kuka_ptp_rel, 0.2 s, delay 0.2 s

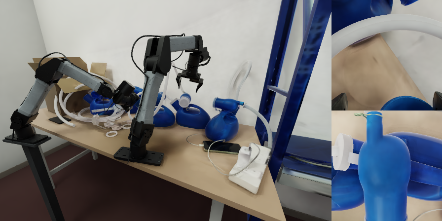R joints -31 110 118 -86 -18 -27, 364 -468 232, 33 16 -93, -1 -98 -18, 98. L joints -66 129 95 -7 -57 -87, 351 -132 128, 93 -4 -36, 25 -63 73, 73. Camera -431 -527 369, 92 22 -33, 23 -97 0

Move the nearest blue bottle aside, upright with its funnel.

L: PTP_REL {A1 -0.01, A2 -0.01, A3 0.21, A4 -0.21, A5 -0.01, A6 -0.15}
L: GRIP(74.0)
